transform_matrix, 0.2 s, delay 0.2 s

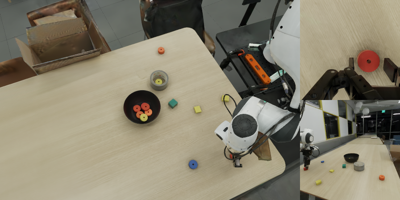R 436 403 27, -24 10 -97, 36 93 0, 50. Camera 838 505 958, -12 -44 -89, -96 29 -1
matrix: -0.903 0.359 -0.236 0.436 0.346 0.933 0.095 0.403 0.255 0.004 -0.967 0.027; gripper: 0.050

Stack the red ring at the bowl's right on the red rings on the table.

matrix: -0.903 0.359 -0.236 0.436 0.346 0.933 0.095 0.402 0.254 0.004 -0.967 0.029
